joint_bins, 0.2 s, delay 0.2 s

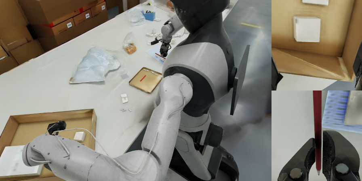R joints 62 -42 -98 -101 52 10 35, 351 -440 86, 6 4 -100, -19 -98 -5, 7. L joints -17 14 17 -88 13 -55 -52, 311 566 167, 29 -24 -93, -64 -77 0, 79. Camera -95 609 874, 38 -55 -74, -82 -57 0

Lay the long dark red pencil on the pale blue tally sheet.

119 134 127 150 125 113 135 0 128 128 128 128 128 128 128 168
